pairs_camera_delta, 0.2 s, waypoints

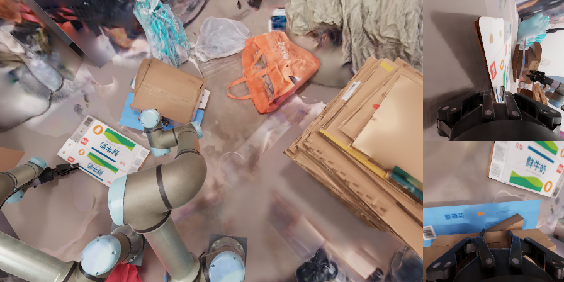R -290 -116 1187, -17 -9 98, -92 -35 -19, 57. L -749 140 1265, 83 -28 49, 36 -40 -84, 26. Camera 1255, -6 -24 -97

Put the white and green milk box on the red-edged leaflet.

R: position x=+0 y=+0 z=+0 rotation rx=-0.1 ry=+0.0 rz=+0.0 grip=+1 | L: position x=-42 y=+21 z=-7 rotation rx=-0.2 ry=+0.5 rz=-0.3 grip=+1
